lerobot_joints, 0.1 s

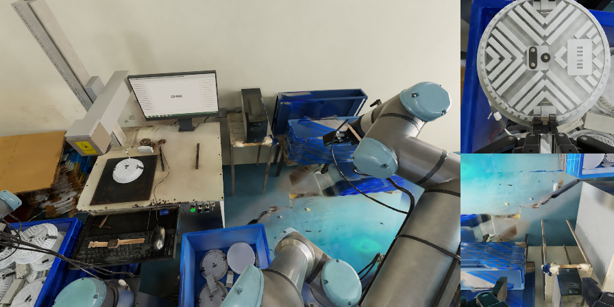R joints 44 -127 111 -94 -70 -42, 370 -448 431, 48 0 -88, 1 100 0, 87. L joints 141 -71 114 -132 -90 -47, 227 878 49, 0 0 -100, -99 -14 0, 13. Camera -69 -67 928, 65 -2 -76, -5 -100 -2
{"right_j1.pos": 43.9, "right_j2.pos": -127.3, "right_j3.pos": 110.6, "right_j4.pos": -94.4, "right_j5.pos": -70.2, "right_j6.pos": -41.7, "right_grip.pos": 100, "left_j1.pos": 141.3, "left_j2.pos": -71.1, "left_j3.pos": 113.6, "left_j4.pos": -132.4, "left_j5.pos": -90.1, "left_j6.pos": -46.6, "left_grip.pos": 15}

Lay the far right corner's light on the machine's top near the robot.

{"right_j1.pos": 43.9, "right_j2.pos": -127.3, "right_j3.pos": 110.6, "right_j4.pos": -94.4, "right_j5.pos": -70.2, "right_j6.pos": -41.7, "right_grip.pos": 100, "left_j1.pos": 133.4, "left_j2.pos": -75.0, "left_j3.pos": 117.2, "left_j4.pos": -132.1, "left_j5.pos": -90.1, "left_j6.pos": -46.5, "left_grip.pos": 0}
